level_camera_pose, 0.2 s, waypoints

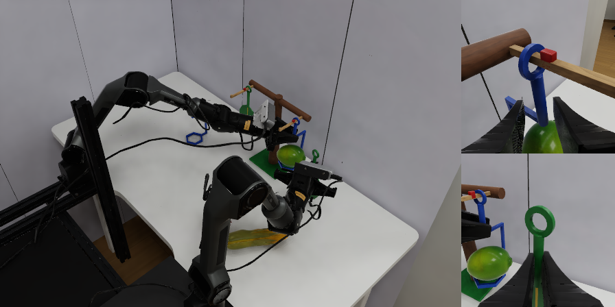R 220 853 875, 44 6 90, 90 0 -44, 8. L 184 869 1026, 97 24 -5, -5 1 -100, 30. Camera 1080, 0 68 74, 100 0 0
R555713469544506590590500456008 L546717507597524495495501400030

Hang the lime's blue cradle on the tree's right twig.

R555713469544506590590500456000 L543717507597523495495500400030
